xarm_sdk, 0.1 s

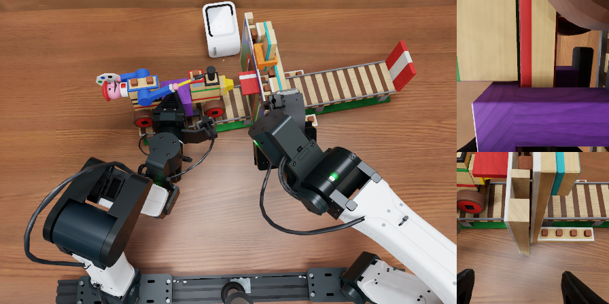R 280 -68 241, 66 10 -75, 13 -99 -2, 57. L 406 137 137, 99 -4 -13, -13 0 -99, 30. Camera 22 33 910, 31 -2 -95, -3 -100 1
right.set_servo_cartesian([279.9, -68.1, 240.5, -178.5, -41.8, 6.3])
right.set_gripper_position(471)
left.set_servo_cartesian([405.5, 136.9, 136.6, -97.4, 0.0, -92.1])
left.set_gripper_position(250)

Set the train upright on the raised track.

right.set_servo_cartesian([279.9, -68.1, 240.7, -178.4, -41.9, 6.2])
right.set_gripper_position(472)
left.set_servo_cartesian([400.7, 143.3, 141.6, -94.0, -2.2, -89.1])
left.set_gripper_position(0)
